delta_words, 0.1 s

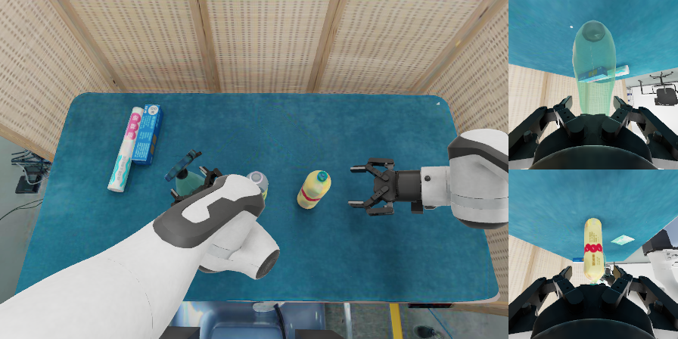R 256 704 225, -85 51 16, -18 0 -98, 85. L -173 712 242, -62 43 66, -74 -1 -68, 85. Camera 890, 0 93 36, 100 0 0

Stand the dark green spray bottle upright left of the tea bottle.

R right 0 open 1 L right 25 up 18 near 27 tipaway 0 open 1
